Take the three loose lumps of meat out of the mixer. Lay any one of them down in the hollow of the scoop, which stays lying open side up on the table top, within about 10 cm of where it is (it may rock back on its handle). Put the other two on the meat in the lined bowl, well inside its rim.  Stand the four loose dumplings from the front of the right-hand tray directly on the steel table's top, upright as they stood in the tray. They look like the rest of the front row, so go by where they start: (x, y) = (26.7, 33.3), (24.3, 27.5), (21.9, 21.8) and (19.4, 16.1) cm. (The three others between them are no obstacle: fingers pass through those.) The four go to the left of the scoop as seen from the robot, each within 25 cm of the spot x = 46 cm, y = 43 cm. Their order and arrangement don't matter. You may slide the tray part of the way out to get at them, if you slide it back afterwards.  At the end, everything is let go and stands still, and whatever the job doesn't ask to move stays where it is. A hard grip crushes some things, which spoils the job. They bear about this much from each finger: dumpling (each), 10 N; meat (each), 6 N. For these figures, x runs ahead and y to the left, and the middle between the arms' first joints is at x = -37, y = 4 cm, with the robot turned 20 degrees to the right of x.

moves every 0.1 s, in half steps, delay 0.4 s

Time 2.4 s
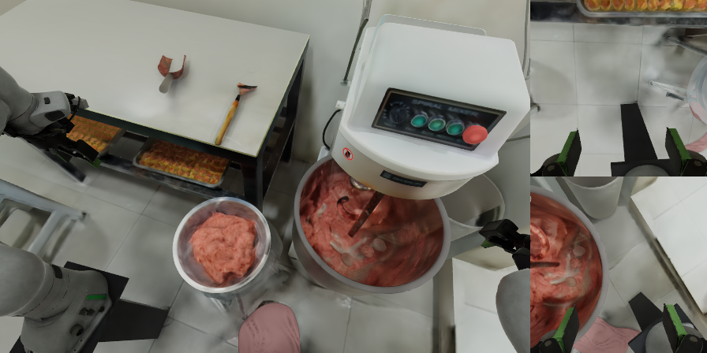C558 R616623279532593516564491423087e566571151 L374647351505600507597497474087e362538235

R436560513495528506500 L480564500492506507491
R429568519496530505500 L481572499491506508500
R441552519496524505500e480456547 L481560499492506507500
R442556522496524505500e474452558 L486564499494506508500
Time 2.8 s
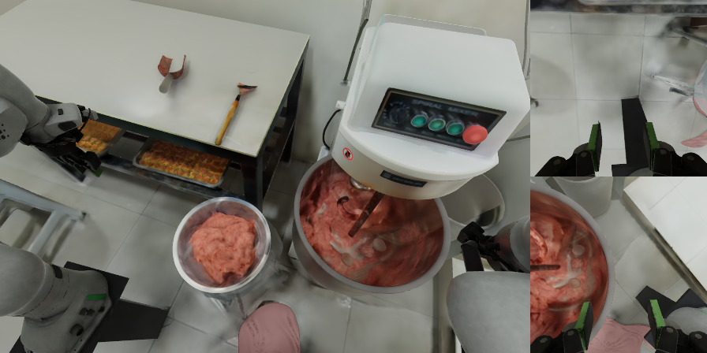C558 R607631279535593511551491415060e565571152 L373657350503600501596497474043e363534244

R444560526497526508500 L489566502495506506500
R443570530498530506500 L493572502495506506500
R454558526498524506500 L494560501495506506500
R455562527497524508500 L500562503498506506500
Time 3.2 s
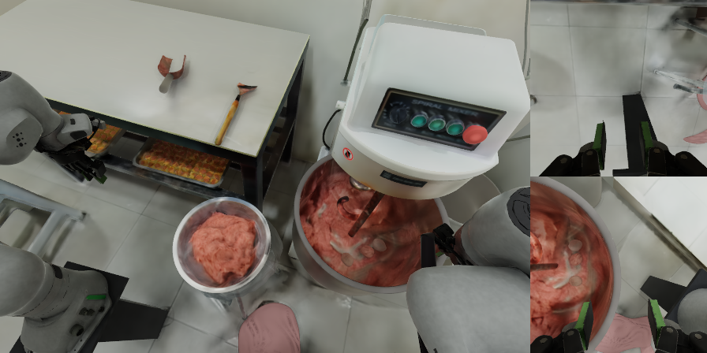C558 R600640280535593506542490410060e564566156 L373664349502600497596498473038e365531253

R453568530497526510500 L507564508500506507500
R449578532499530512500 L512570511501506506500
R458564526498524509500 L510558507501506506500
R458568526497522510500 L514560511502504504500
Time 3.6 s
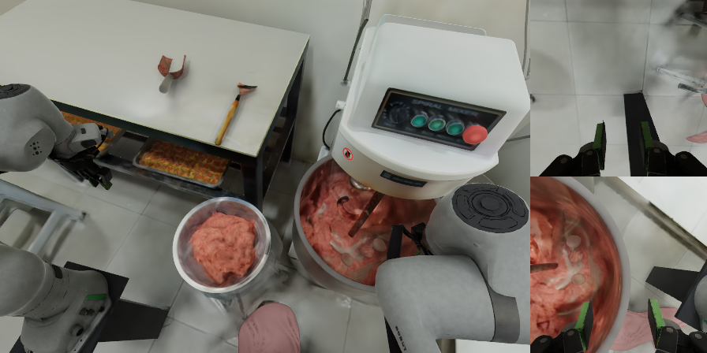C558 R593650282535594500530489405060e560560165 L372674349500600495596498473038e367529266

R457572531501524513500 L520560517505502504500
R453584533501526513500e480462612 L527564525508502503500
R463568527499522512500e481472593 L525552521
R465570527501522513500 L528554526506500502500
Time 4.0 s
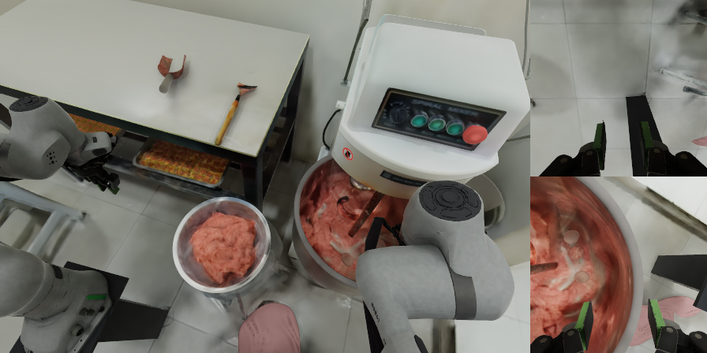C558 R588660285532595496519489403060e557554176 L374683349499600495595500470038e369529278

R466574532502522514500 L532552534509500502500
R465584534504524515500 L539554541512500501500
R468568526502520514500 L533546532507500500500
R470570527503520517500 L537544537508500499500
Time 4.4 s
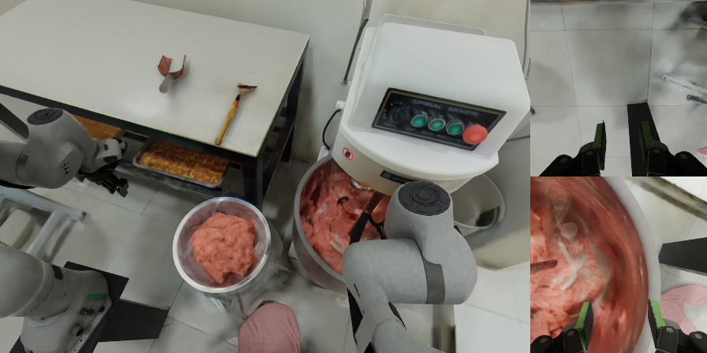C558 R583671288528596493510490401060e554549189 L376691351498600498595501469038e372531289

R469574532504522518500 L540542544512500497500
R471586533504524518500 L546542552515500496500
R475568527504520515500 L540534540512500497500
R479568529504518515500 L542534541511500496500
